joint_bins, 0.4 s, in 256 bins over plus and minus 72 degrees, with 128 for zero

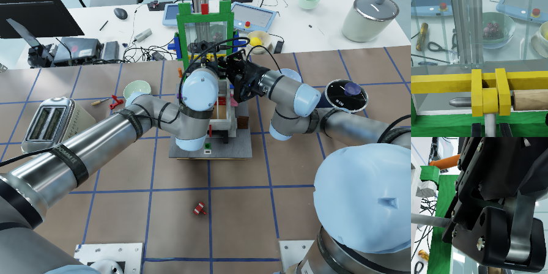R joints 89 -62 109 -213 -46 -90, 682 -65 305, 71 68 -19, 26 0 97, 13. L joints -116 -115 -95 -9 108 -14, 676 -13 278, 79 -3 -62, -4 -100 0, 16. Camera 182 -28 795, 41 4 -91, -2 -100 -6

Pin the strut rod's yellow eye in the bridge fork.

129 128 128 128 127 128 0 128 128 128 128 128 128 46
